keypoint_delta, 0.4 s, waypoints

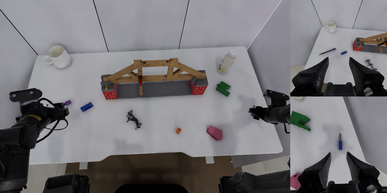R 484 765 284, 8 94 34, 96 3 -29, 43. L -322 565 240, -13 73 67, 98 1 17, 59. Camera 834, -2 90 44, 100 2 0

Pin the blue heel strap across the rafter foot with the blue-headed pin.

R505512501498503496508500496 L500500500504500501495500499
